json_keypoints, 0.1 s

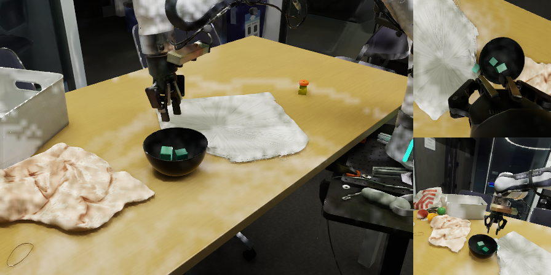R 609 369 121, -19 8 -98, 9 99 6, 48. Camera 122 1175 606, 37 -78 -51, -90 -43 0
{"arm": {"points": [631.7, 359.4, 238.7, 605.7, 335.2, 119.1, 612.0, 403.1, 123.5]}}

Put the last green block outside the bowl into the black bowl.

{"arm": {"points": [641.0, 322.8, 235.1, 596.1, 311.1, 119.2, 618.7, 375.7, 124.3]}}
